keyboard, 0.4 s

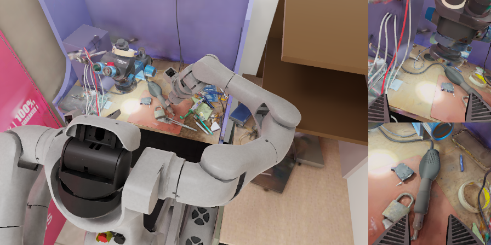R -50 886 789, -24 84 48, 74 -17 66, 59. L -327 847 670, 21 41 89, 95 -30 -9, 119. Camera 993, 0 80 59, 100 0 0

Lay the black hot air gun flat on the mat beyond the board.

R> d6 r7 s3 L> x1
